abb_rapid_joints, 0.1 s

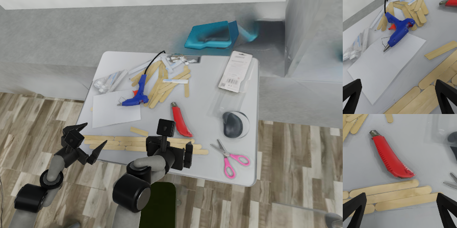R joints -3 -12 3 -109 -21 71 -11, 591 -199 100, 68 -6 -73, -7 -100 1, 89. L joints 7 8 -15 -118 -30 42 -26, 578 85 103, 83 -27 -49, -47 -81 -35, 89. Camera 436 -351 729, 35 26 -90, 19 -96 -20
T_ROB_R: MoveAbsJ [-3.1,-11.7,3.4,-109.4,-21.0,71.4,-10.8], vmax, fine, tool0;
T_ROB_R: g_MoveTo 89.1;
T_ROB_L: MoveAbsJ [6.9,7.8,-14.7,-118.0,-30.4,41.6,-25.8], vmax, fine, tool0;
T_ROB_L: g_MoveTo 89.4;

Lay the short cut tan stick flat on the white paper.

T_ROB_R: MoveAbsJ [-3.3,-9.6,4.4,-111.2,-20.5,72.7,-12.6], vmax, fine, tool0;
T_ROB_R: g_MoveTo 89.5;
T_ROB_L: MoveAbsJ [6.5,4.6,-15.4,-115.8,-30.6,43.0,-23.9], vmax, fine, tool0;
